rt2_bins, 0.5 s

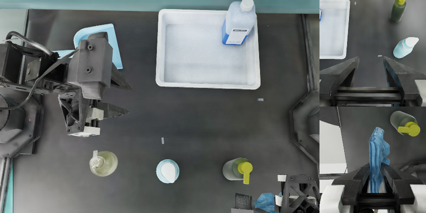R -211 -215 243, 4 -2 -100, 100 1 4, 13. L -15 76 307, 0 -69 -73, -100 0 -1, 38. Camera -160 5 803, 26 1 -97, 2 -100 -1

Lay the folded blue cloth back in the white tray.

0 181 151 133 129 101 124 255 128 128 128 128 128 128 103
